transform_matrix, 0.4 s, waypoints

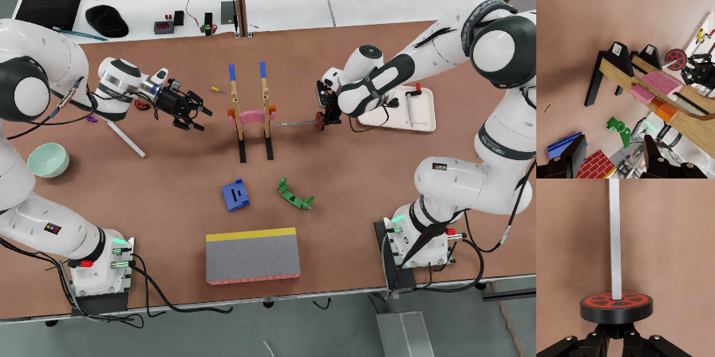R 430 -289 47, 4 21 -98, 100 7 5, 17. L 393 159 151, -31 -82 -47, 38 -57 73, 62. Camera -264 -18 1050, 42 -2 -91, -8 -100 -1
right matrix: -0.080 0.996 0.035 0.430 0.975 0.070 0.212 -0.289 0.209 0.051 -0.977 0.047; gripper: 0.017
left matrix: 0.868 0.383 -0.315 0.393 -0.047 -0.568 -0.822 0.159 -0.494 0.728 -0.475 0.151; gripper: 0.062

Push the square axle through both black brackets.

right matrix: -0.052 0.994 0.098 0.465 0.999 0.052 -0.003 -0.299 -0.008 0.098 -0.995 0.073; gripper: 0.000
left matrix: 0.868 0.383 -0.315 0.393 -0.048 -0.568 -0.822 0.159 -0.494 0.728 -0.475 0.152
